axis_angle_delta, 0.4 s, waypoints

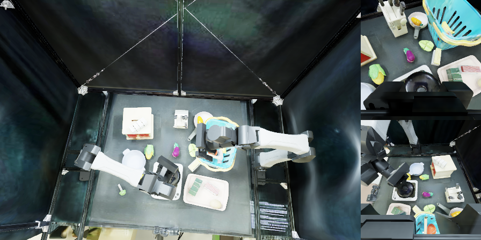R 18 -121 276, 3 73 -69, 100 -6 -2, 74. L -80 22 100, 52 -38 -76, -53 -84 5, 23. Camera -228 -36 1220, 37 0 -93, 2 -100 1

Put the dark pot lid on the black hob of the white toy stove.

right position: 0.0 0.0 0.0
left position: 0.4 1.0 -4.5; rotation: 0.91 -0.38 0.16 4.4; gripper: 5.7
